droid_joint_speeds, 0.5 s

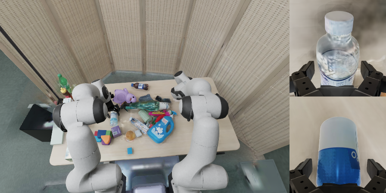R joints -4 40 -2 -100 -38 122 87, 598 -415 39, -22 -52 -83, -93 37 1, 85. L joints 7 29 0 -118 -15 119 -31, 477 259 36, -40 -27 -88, 10 -96 25, 74. Camera -85 -1 1151, 55 0 -83, -2 -100 -2

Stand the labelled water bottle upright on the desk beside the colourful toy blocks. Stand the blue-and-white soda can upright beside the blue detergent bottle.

[0.00, 0.00, 0.00, 0.00, 0.00, 0.01, 0.00, 0.47, -0.01, 0.00, 0.01, 0.00, -0.01, 0.00, 0.01, 0.60]
